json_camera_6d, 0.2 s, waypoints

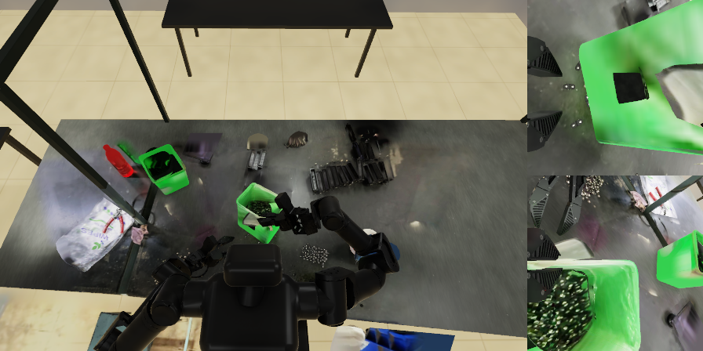R -11 190 1180, -69 12 71, 54 -56 63, 8. L -134 315 1267, 59 -14 80, 65 66 -37, 41. Camera 1338, 1 -49 -87
{"right": {"position": [-0.011, 0.190, 1.180], "rotation": [-0.474, -0.820, -0.319, 0.543, -0.558, 0.628], "gripper": 0.008}, "left": {"position": [-0.134, 0.315, 1.267], "rotation": [0.476, -0.737, -0.480, 0.654, 0.661, -0.368], "gripper": 0.041}}

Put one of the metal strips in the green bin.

{"right": {"position": [0.007, 0.162, 1.186], "rotation": [-0.429, -0.862, -0.271, 0.537, -0.484, 0.691], "gripper": 0.000}, "left": {"position": [-0.134, 0.315, 1.267], "rotation": [0.476, -0.736, -0.481, 0.653, 0.662, -0.367], "gripper": 0.040}}
